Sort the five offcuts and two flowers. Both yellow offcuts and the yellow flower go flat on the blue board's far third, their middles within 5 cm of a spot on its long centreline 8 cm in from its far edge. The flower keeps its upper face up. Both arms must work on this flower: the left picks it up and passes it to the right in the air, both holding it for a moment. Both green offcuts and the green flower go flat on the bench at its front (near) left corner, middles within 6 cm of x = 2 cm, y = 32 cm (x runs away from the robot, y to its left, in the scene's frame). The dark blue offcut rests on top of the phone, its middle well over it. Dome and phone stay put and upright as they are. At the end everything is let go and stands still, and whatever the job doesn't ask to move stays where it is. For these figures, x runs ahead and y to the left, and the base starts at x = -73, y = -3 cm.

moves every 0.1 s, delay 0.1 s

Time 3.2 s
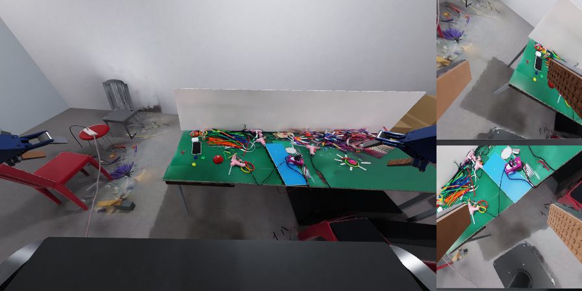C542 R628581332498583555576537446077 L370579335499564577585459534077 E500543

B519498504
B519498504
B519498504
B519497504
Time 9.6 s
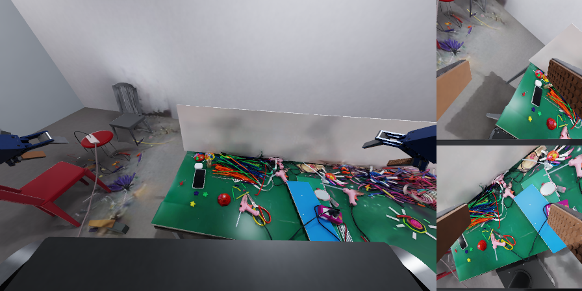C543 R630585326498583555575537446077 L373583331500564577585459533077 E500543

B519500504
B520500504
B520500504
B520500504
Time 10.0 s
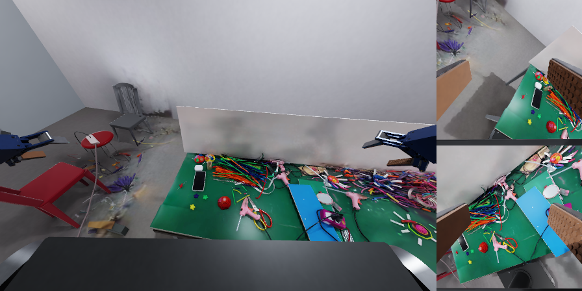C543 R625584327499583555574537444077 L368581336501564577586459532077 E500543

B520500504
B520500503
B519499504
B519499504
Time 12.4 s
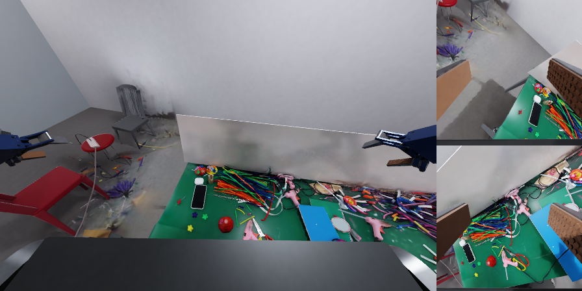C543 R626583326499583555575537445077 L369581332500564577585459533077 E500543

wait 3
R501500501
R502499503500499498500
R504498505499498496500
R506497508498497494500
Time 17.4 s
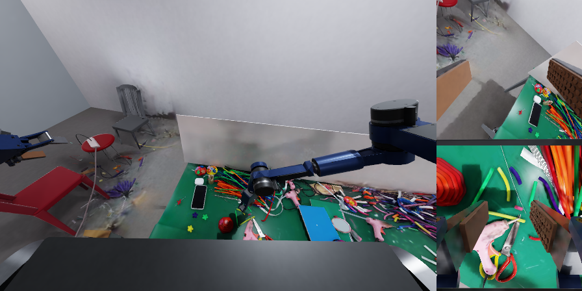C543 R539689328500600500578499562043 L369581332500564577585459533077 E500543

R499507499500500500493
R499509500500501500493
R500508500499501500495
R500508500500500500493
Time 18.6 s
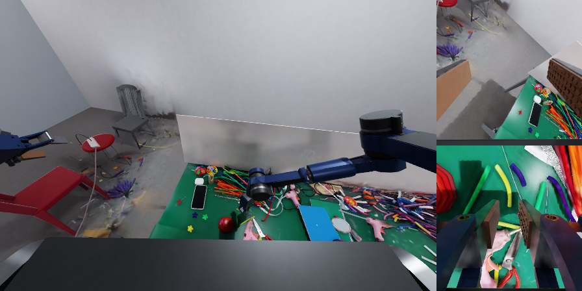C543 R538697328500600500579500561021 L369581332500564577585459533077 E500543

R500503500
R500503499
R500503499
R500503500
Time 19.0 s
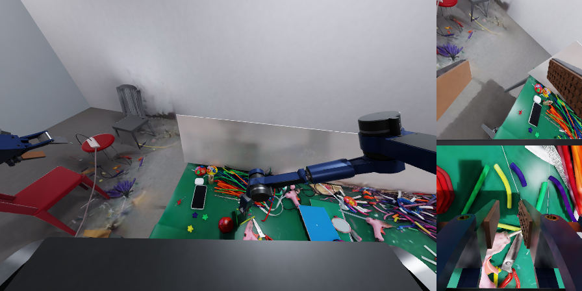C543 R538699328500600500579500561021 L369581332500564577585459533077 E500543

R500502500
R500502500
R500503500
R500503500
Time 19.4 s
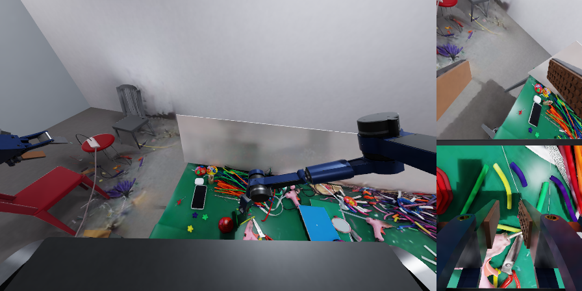C543 R538700328500600500579500561021 L369581332500564577585459533077 E500543

R500502500
R500502500
R500503500
R500503500
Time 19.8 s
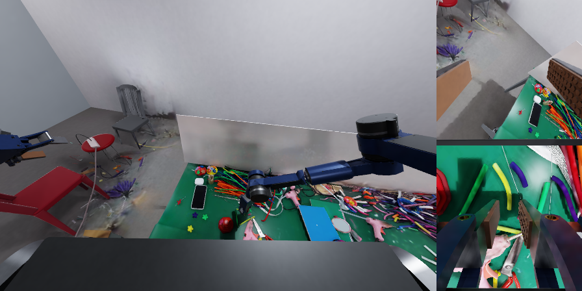C543 R538701328500600500579500561021 L369581332500564577585459533077 E500543

R500502499
hold
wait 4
R499506500
R499511501
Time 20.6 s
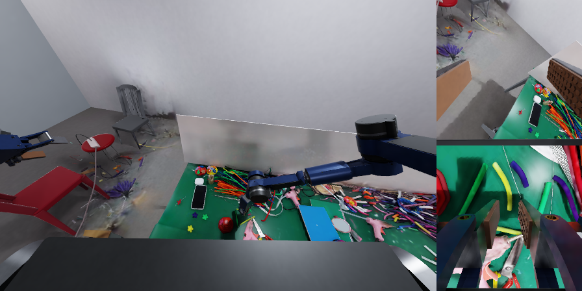C543 R538702328500600500579500561021 L369581332500564577585459533077 E500543

R500509500
R500506500
R500504500
R500504500
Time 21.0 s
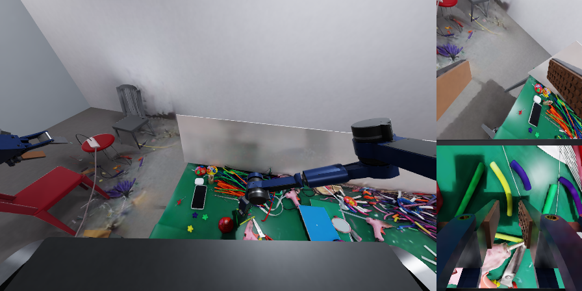C543 R538705328500600500579500561021 L369581332500564577585459533077 E500543

R500502500500500500479
R500500499500500500479
R500500500500500500490
R500500500
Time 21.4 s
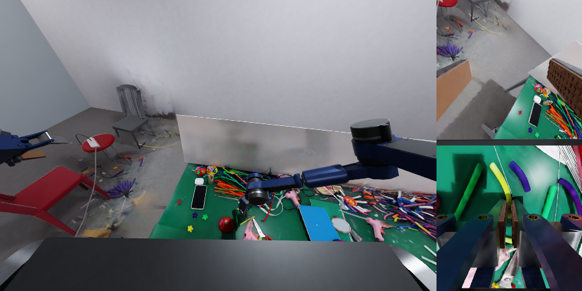C543 R538706328501600500579499561005 L369581332500564577585459533077 E500543

hold
hold
R500495500
R500490500
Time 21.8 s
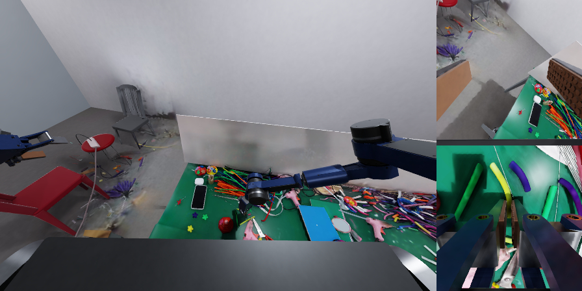C543 R538706328500600500579500561005 L369581332500564577585459533077 E500543

R500488500
R500487501
R500488500
R500488501
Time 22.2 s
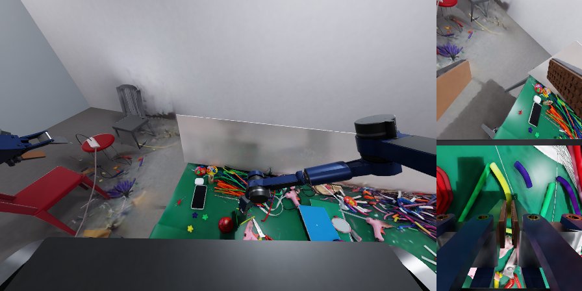C543 R538701327500600499579500562005 L369581332500564577585459533077 E500543

R500488501
R501487501
R501487500
R500488501
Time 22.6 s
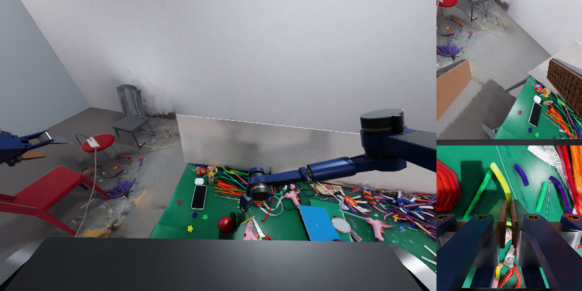C543 R538695327500600499579500562005 L369581332500564577585459533077 E500543

R500488501
R500487501
R500487501
R500488501
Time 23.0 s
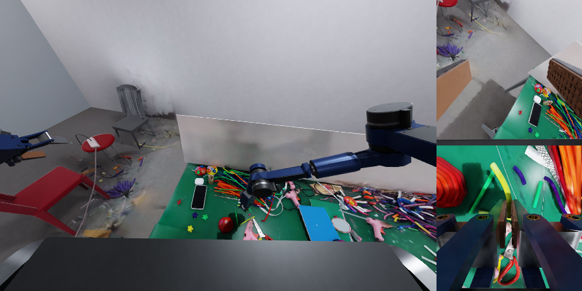C543 R538690327500600499579500562005 L369581332500564577585459533077 E500543

R500493501
hold
hold
hold
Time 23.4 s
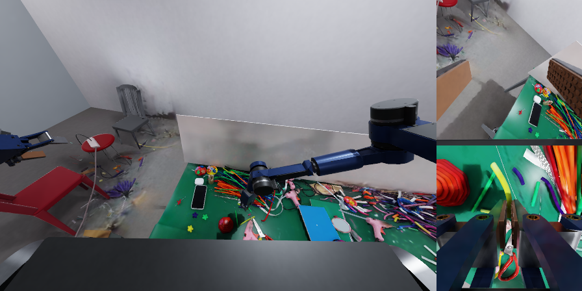C543 R538688327500600500579500562004 L369581332500564577585459533077 E500543

R504501501
R514503502499502501497
R526505504498505501497
R540507507498507500497
R552508507497508501497
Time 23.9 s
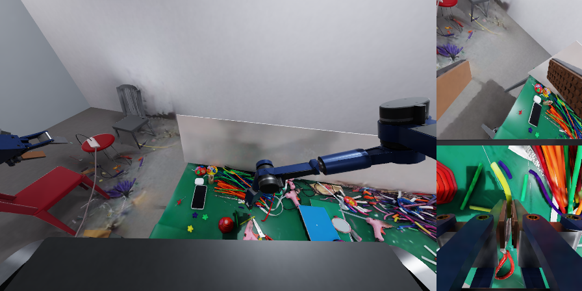C543 R546689329499600498582502557004 L369581332500564577585459533077 E500543

R562507505497510501497
R570506503497512500497
R575504500498512500497
R582501498499513500497
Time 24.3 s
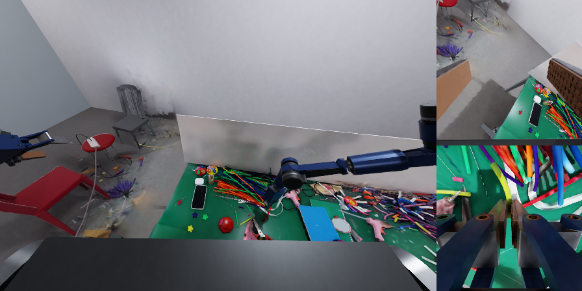C543 R572691330497600494590506544004 L369581332500564577585459533077 E500543

R583497492499513500497
R582493490500513499497
R581489488501513498497
R575486484501512498497
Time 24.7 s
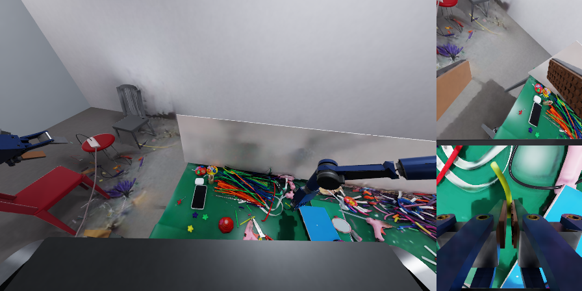C543 R605690326495600494596507527004 L369581332500564577585459533077 E500543

R570484484502511497497
R561483485503510497497
R551484485502508497497
R541485487502506497497
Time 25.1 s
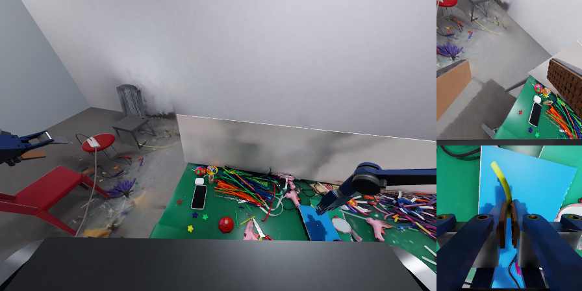C543 R632683319497600498599503512004 L369581332500564577585459533077 E500543

R529488491502504498497
R518493494
R507498498
hold
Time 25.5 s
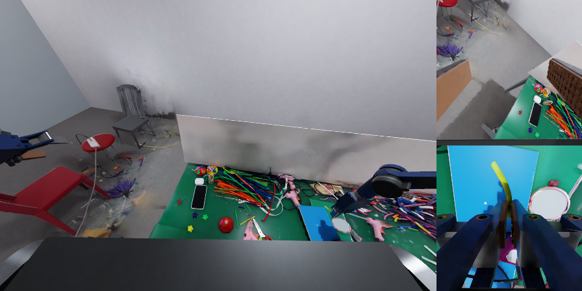C543 R643679315500600500600500507004 L369581332500564577585459533077 E500543

hold
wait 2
R500505500
R499511500
R499513499
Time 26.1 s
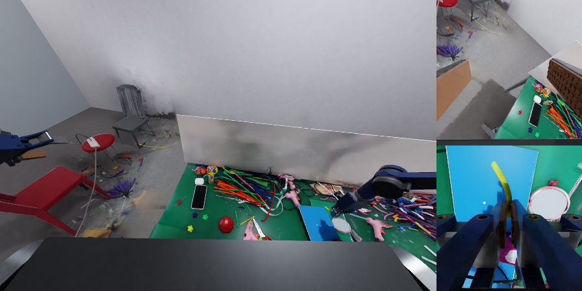C543 R643680315500600500600500507004 L369581332500564577585459533077 E500543

R500513499
R500513499
R499513499
R499513499
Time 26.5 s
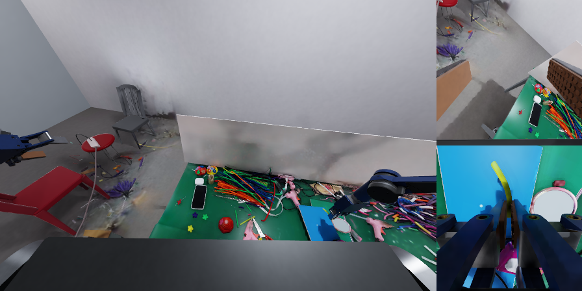C543 R643686315500600500600500507004 L369581332500564577585459533077 E500543

R500513500
R500513500
R499513499
R499513499
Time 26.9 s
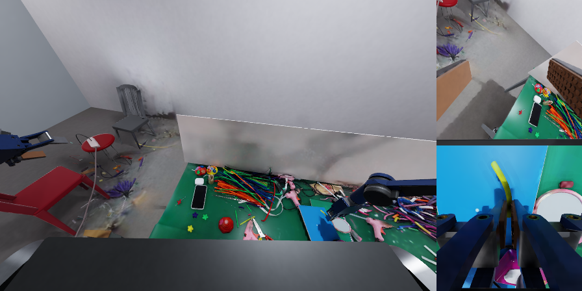C543 R643691315500600500600500507004 L369581332500564577585459533077 E500543

R499513499
R499512499
R499511500
R500509500
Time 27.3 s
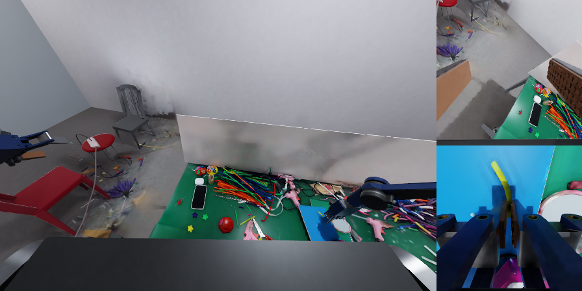C543 R643696315500600500600500507004 L369581332500564577585459533077 E500543

R500507500
R500503500500501500514
R500501499500501500511
R500500499500500500509
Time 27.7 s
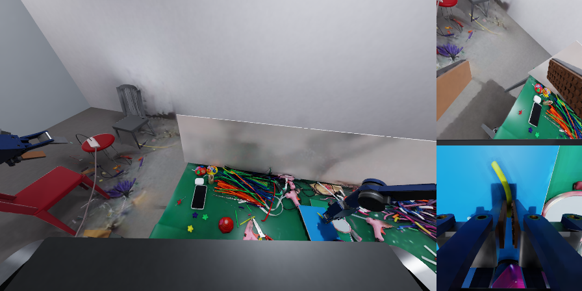C543 R643699315500600500600500506009 L369581332500564577585459533077 E500543

hold
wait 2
R500494500
R500488500
R501487500
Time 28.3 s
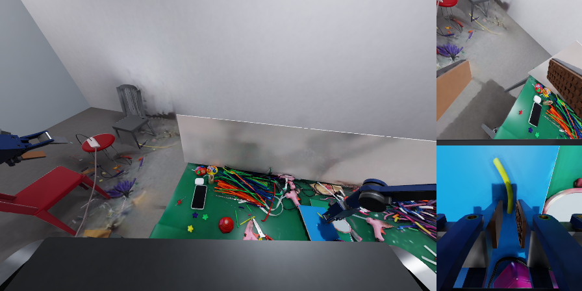C543 R643698315499600500600501506014 L369581332500564577585459533077 E500543

R500487501
R500487501500500499505
R501487501500500499505
R500486501500500500506
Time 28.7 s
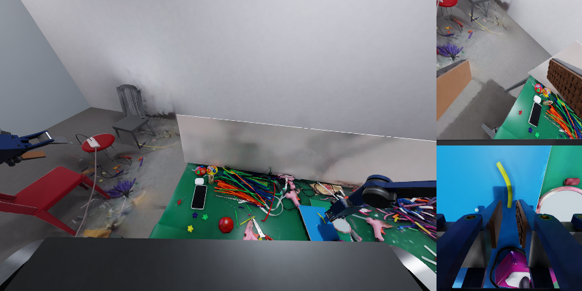C543 R643692315500600499600500506016 L369581332500564577585459533077 E500543

R500486501
R501487501500500500505
R501487501
R500486501501500500505
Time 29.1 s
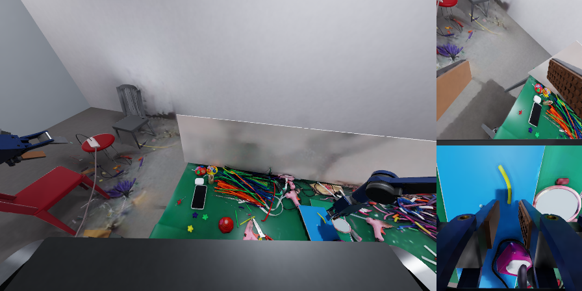C543 R643686315500600499600500506022 L369581332500564577585459533077 E500543

R500486501
R501492500
hold
hold
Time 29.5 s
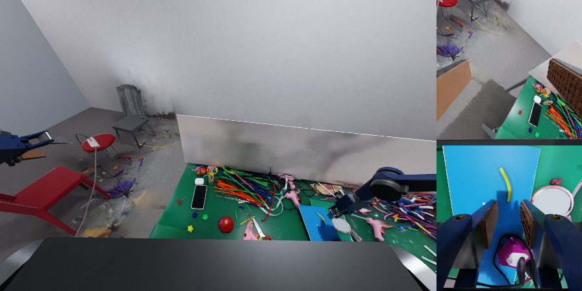C543 R643682315500600500600500506025 L369581332500564577585459533077 E500543

hold
R499501500
R495502501499501501500
R490504502499503501500
R486506503499505501500
R481507502498506501500
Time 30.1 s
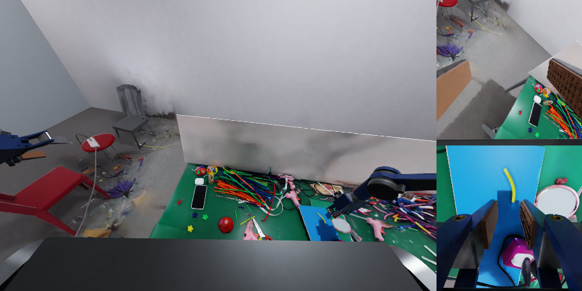C543 R640683315499600499600501503025 L369581332500564577585459533077 E500543

R476508503498507501500
R472509504498508501500
R469509505498509501500
R465510505498509502500
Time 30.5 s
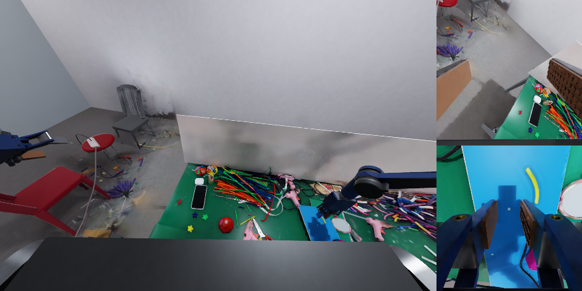C543 R630686317498600496599502490025 L369581332500564577585459533077 E500543

R462510504498510501500
R460509504498511500500
R457508504498511501500
R454507503498511501500
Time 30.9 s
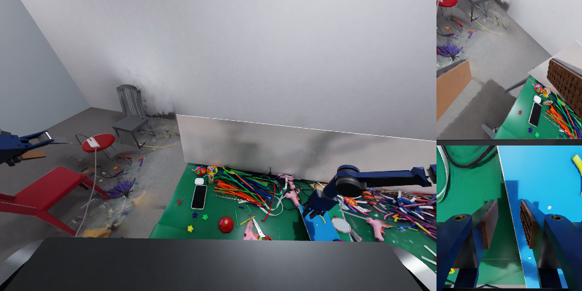C543 R614690319496600493596502473025 L369581332500564577585459533077 E500543

R454506503498511500500
R453505502498512499500
R451504501499512499500
R451502501499512499500
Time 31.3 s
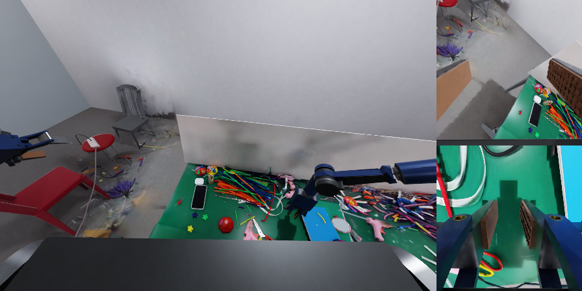C543 R595692320496599491589500454025 L369581332500564577585459533077 E500543

R450501499499512499500
R451500498500512499500
R453498497501511498500
R453497497501511498500
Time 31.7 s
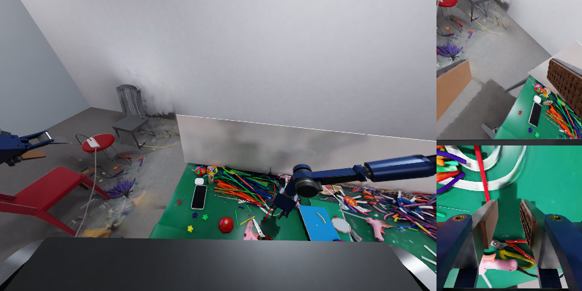C543 R575692320497600491578497437025 L369581332500564577585459533077 E500543

R454496496501511499500
R457495494501511499500
R460494494502510499500
R462494493502509499500
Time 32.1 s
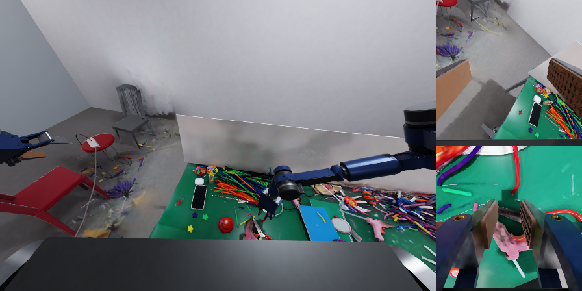C543 R556690318498600493565496424025 L369581332500564577585459533077 E500543

R465494492502509499500
R468494493502508499500
R471494492502507500500
R476494494502506500500
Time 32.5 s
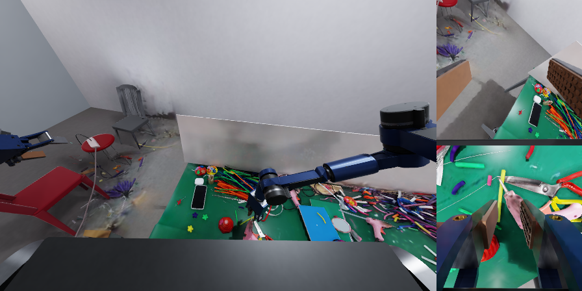C543 R543688316500600496554497416025 L369581332500564577585459533077 E500543

R480495494502505500500
R484496495502505500500
R489498496501503500500
R493499498
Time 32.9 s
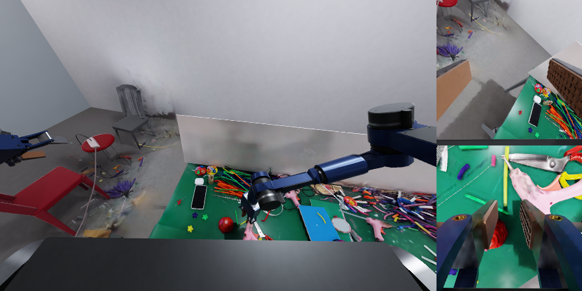C543 R535686314500600499547499412025 L369581332500564577585459533077 E500543

R497499500
hold
hold
hold
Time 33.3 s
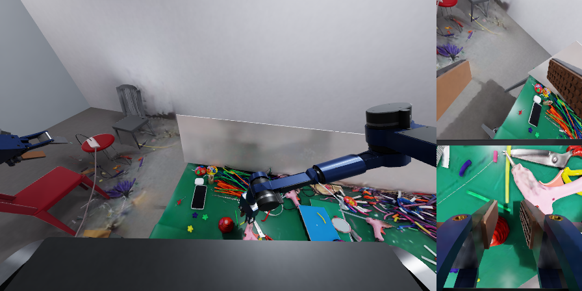C543 R534686314500600500547500411025 L369581332500564577585459533077 E500543

hold
R500506500
R500512500
R500514500
R499513500
R499508500
